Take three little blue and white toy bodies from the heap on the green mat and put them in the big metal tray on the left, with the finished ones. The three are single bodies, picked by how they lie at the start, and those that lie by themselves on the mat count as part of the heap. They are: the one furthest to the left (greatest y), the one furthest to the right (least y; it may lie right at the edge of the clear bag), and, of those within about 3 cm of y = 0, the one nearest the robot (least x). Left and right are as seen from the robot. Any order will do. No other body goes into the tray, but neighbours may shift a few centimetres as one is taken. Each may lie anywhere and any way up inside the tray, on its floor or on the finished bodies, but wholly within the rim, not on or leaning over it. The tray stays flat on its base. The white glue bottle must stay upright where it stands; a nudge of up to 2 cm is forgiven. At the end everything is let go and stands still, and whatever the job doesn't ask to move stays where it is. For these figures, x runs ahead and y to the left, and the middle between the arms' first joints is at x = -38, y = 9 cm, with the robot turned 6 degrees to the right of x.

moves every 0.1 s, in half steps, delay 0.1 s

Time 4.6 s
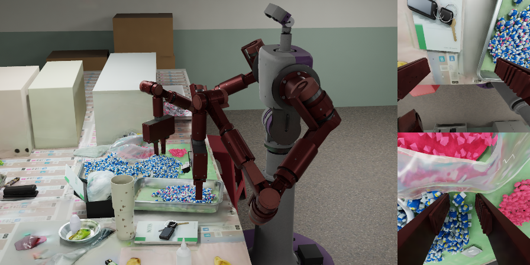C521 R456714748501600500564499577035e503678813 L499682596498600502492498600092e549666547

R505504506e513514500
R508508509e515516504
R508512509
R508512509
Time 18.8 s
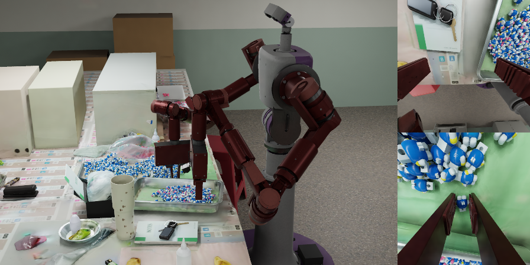C521 R476717685500600500598500522017e507675763 L499682596498600502492498600092e549666547

R499500502500500500495
R500472500500500500506
R500442500
R498426499
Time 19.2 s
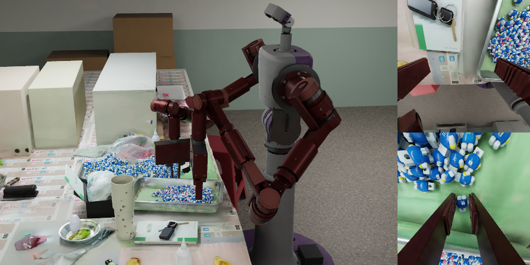C521 R477714685501600501598499522018e507674762 L499682596498600502492498600092e549666547

R498420499
R501454498
R500488500
hold
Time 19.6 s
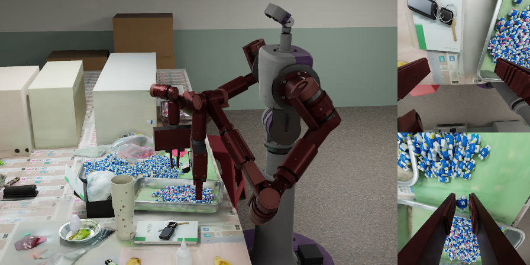C521 R476701685500600500598500522018e503668759 L499682596498600502492498600092e549666547

hold
R500486467496486505500
R499472432494472508500
R497474395489460512500
R496484372486452515500
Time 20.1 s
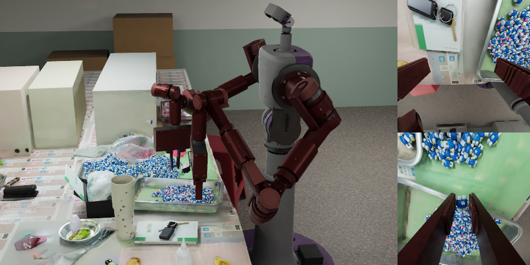C521 R476698675497600496593504536018e504665755 L499682596498600502492498600092e549666547

R500528397489458514500e529496454
R501570428492464511500e537528478
R504568465495482504500
R502544491
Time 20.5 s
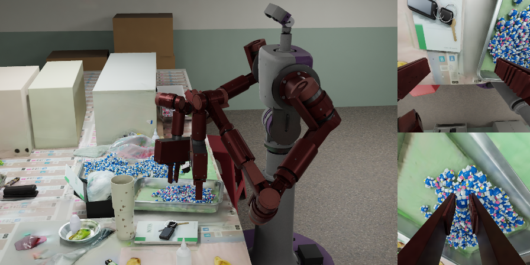C521 R476705656490599486578516560018e507663747 L499682596498600502492498600092e549666547

R502522501
R500506503
hold
hold
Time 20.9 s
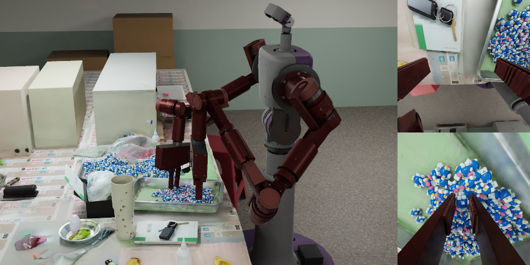C521 R476709655490598486578516561018e509665747 L499682596498600502492498600092e549666547

hold
hold
R500500500500500500517
R500500500500500500517
R500500500500500500506
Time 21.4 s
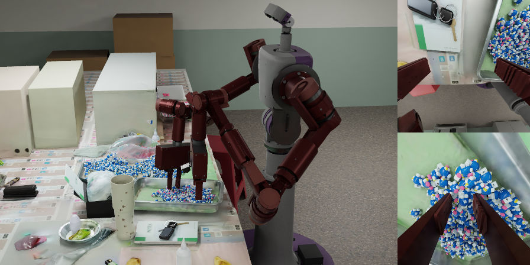C521 R476709655490598486578516561031e509666747 L499682596498600502492498600092e549666547

hold
hold
hold
R499466502
R500434503
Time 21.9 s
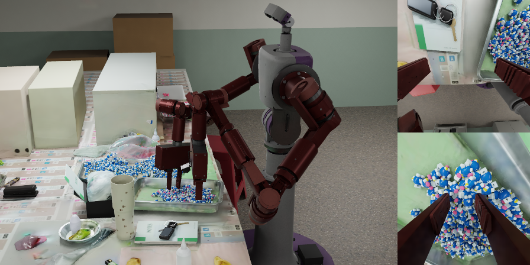C521 R476709655491599486578516561034e508665748 L499682596498600502492498600092e549666547

R505430539504474501500
R512442577510448500500
R513468602511440498500e478520556
R514496614511438498500e487536568
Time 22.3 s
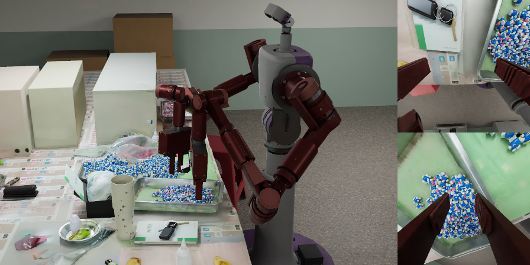C521 R478696666494599488559513580034e503663753 L499682596498600502492498600092e549666547

R516504615511436498500
R516506618514436498500
R516514615514438498500
R516524612511438498500
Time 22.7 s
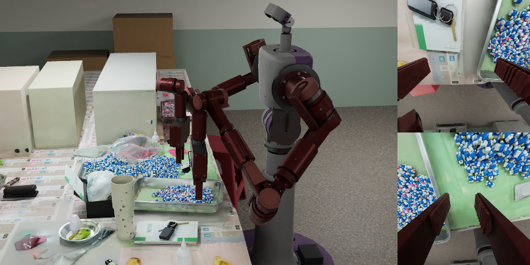C521 R482696690499600496514504599034e499668768 L499682596498600502492498600092e549666547

R510540573506466499500e508534559
R502552534503494500500e524540531
R502534511
R500508503
